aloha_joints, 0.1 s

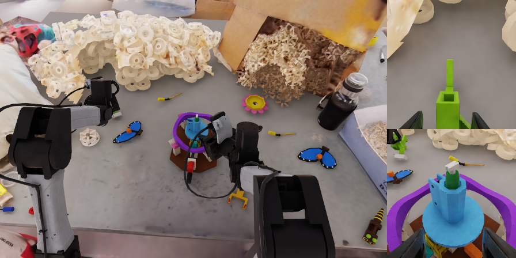R joints 7 97 41 31 -34 -14, 416 -83 128, 68 64 -35, 69 -73 0, 50. L joints 4 125 80 8 -23 -17, 564 336 68, 70 44 -56, 53 -85 0, 41. Camera -48 -95 761, 60 7 -80, 12 -99 0
[0.071, 2.188, 1.399, 0.137, -0.398, -0.290, 0.42, 0.129, 1.685, 0.708, 0.546, -0.585, -0.242, 0.51]

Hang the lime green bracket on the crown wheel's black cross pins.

[0.075, 2.209, 1.427, 0.145, -0.397, -0.278, 0.42, 0.129, 1.685, 0.708, 0.546, -0.585, -0.242, 0.52]
